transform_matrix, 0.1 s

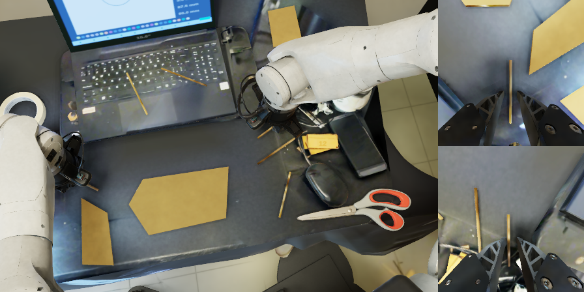R 416 -225 12, 1 0 -100, 100 9 1, 21. L 548 230 13, 0 -1 -100, -52 85 -1, 24. Camera 157 90 965, 28 -17 -94, -53 -85 0
right matrix: -0.094 0.996 0.007 0.416 0.996 0.094 0.004 -0.225 0.003 0.008 -1.000 0.012; gripper: 0.021
left matrix: -0.854 -0.521 0.001 0.548 -0.521 0.854 -0.007 0.230 0.003 -0.006 -1.000 0.013; gripper: 0.024

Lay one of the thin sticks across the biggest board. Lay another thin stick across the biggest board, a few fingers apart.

right matrix: -0.095 0.995 0.005 0.415 0.996 0.095 0.002 -0.226 0.001 0.005 -1.000 0.011; gripper: 0.020
left matrix: -0.854 -0.521 0.000 0.548 -0.521 0.854 -0.005 0.230 0.003 -0.004 -1.000 0.013
